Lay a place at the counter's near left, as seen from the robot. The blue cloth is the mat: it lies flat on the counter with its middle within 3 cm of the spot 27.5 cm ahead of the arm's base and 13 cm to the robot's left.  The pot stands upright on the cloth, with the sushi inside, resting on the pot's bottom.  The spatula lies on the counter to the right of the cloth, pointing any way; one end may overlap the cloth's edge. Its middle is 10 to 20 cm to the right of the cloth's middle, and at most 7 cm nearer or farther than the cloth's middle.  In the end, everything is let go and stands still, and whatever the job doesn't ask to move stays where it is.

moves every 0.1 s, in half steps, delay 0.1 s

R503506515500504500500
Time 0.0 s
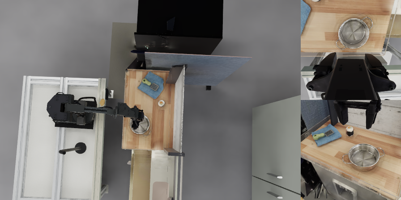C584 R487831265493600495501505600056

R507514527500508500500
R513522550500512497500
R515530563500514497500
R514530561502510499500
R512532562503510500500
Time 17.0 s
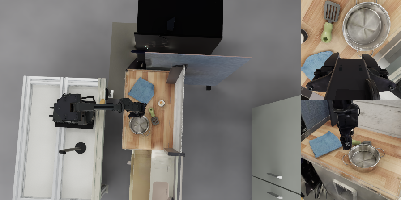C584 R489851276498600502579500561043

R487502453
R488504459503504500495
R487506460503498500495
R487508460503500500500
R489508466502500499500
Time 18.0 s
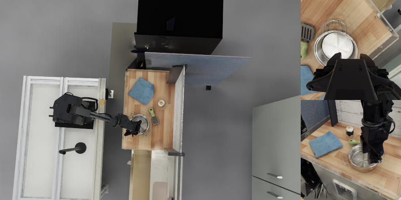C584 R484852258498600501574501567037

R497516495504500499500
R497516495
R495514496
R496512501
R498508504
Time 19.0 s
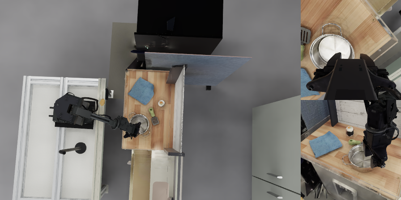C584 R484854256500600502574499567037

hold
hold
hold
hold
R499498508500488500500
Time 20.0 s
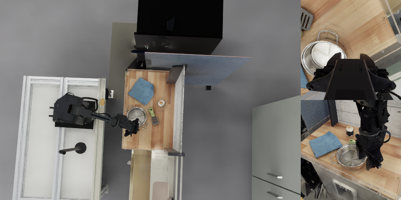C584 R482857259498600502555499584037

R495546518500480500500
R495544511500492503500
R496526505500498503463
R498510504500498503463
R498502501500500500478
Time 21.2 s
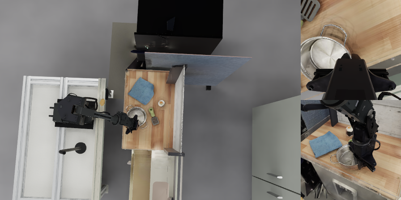C584 R481863262497600503547499588005

R505440497
R509450496495498493496
R506472498
R506486498
R503492498
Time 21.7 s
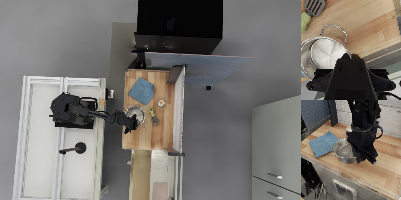C584 R480854262496600504547499588005

R503492498
R503492498
R503492498
R503494498
hold
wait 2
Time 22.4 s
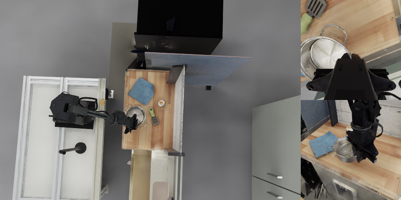C584 R481853262497600503547499588005

R505500521500498500496
R511500539500494500496
R518500561503488500496
R521500571501486502496
R521502578500484500496
R511504554501488502496
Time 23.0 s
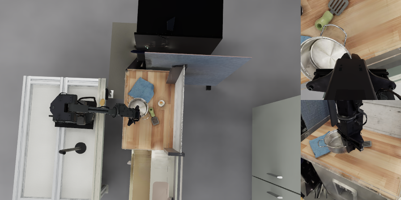C584 R485852273499600503543498590005

R511510554500488503496
R518512563500488503496
R519514572501486502496
R510512549501488502496
R504524534500492503496
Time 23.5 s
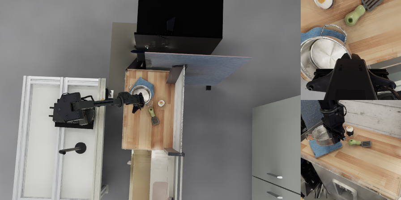C584 R489853287498600503535498594005

R504532527
R506536525498496501496
R504530519498494501496
R502522513
R502520506
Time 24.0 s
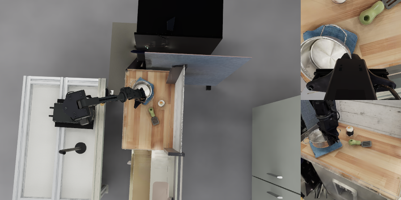C584 R490858292497600502532499595005

R501520502
R500520500
R498522501
R497522500
R496522501
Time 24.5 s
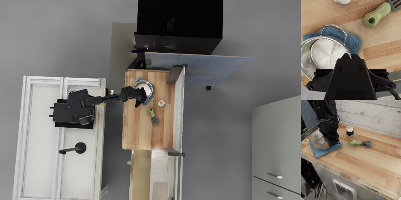C584 R491861293499600502532498595005

R496514501501500502536
R494510499500500503536
R494510499500500503527
R493510497500500503508
R493510497
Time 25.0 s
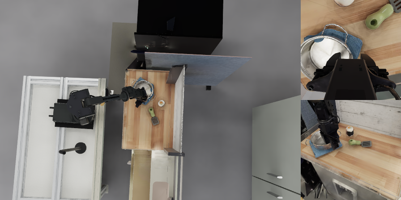C584 R492862293500600503531498595040

R494510499
R494506499
R497504500
hold
hold
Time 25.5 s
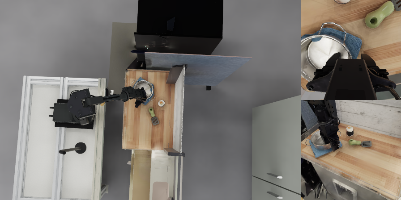C584 R491863293498600502531498595040

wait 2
R500488500
R503474500
R512448499502498499500
R520430498502496499500
R534438496502494496512
R537462493502494496512
R530480491500494497507
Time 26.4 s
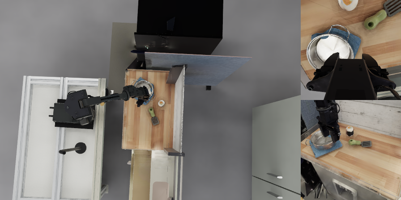C584 R495853293497600502527499596051

R524484493
R520486493500498500500
R512492496
R512496496500496500505
R514498495500496500505
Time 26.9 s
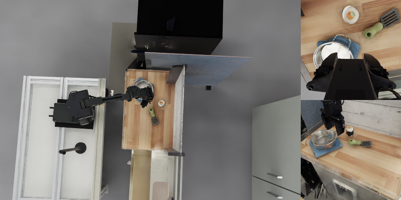C584 R499850292498600502525499597053

R517496496500496500500
R517496493
R513496494
R507498495
R503498498
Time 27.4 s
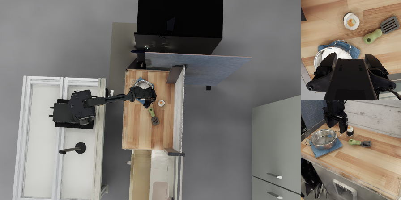C584 R501850291498600502523499597055

hold
R502496499
R502496499
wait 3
R517500496
R534502493
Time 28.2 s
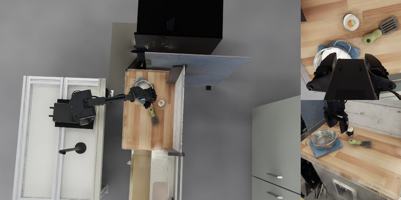C584 R502850291498600502523499597055

R552518487
R561532482501500502500
R546532485
R528544488
R521556495
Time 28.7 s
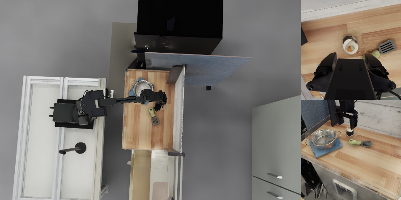C584 R513854288498600501522499598055

R514556500
R506548501
R501526502501500502461
R498512501501500502461
R498504504502500499474
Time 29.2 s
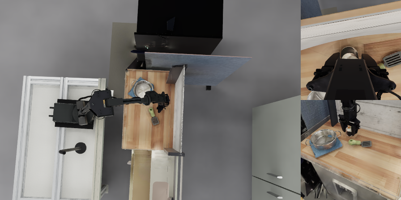C584 R516863287498600501522500598033

R497502502502500499492
R500502503502502499493
R498502504501502502493
hold
R498488501
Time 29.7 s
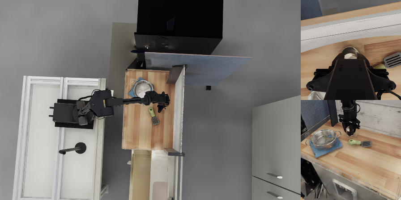C584 R516863287498600501522499598023

R500472500
R500444500
R500426500
R508426501501500494504
R507442500
R503470500500500497490
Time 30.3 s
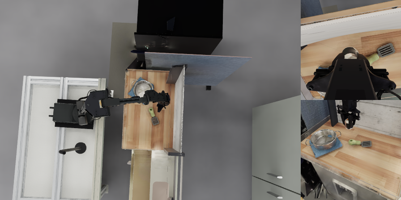C584 R515852287496600501522500598023

R503486500
R503492500499500498504
R500492500
R502494499
R503492500
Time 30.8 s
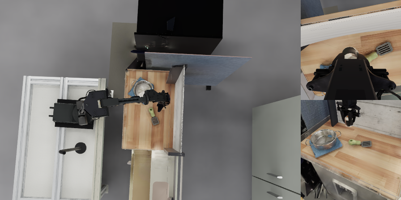C584 R515850287496600501522500598023

R501496502
hold
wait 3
R482498513
R467496526
R451494537
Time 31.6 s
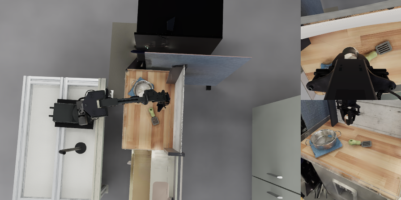C584 R514849288497600501523499597023

R441496549
R439494553
R459496539
R461512535
R455528537
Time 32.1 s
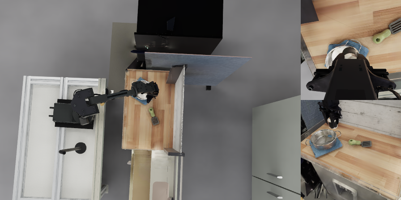C584 R502848298497600502523498597023

R452530536
R468532525
R484536512
R489536505
R491534504
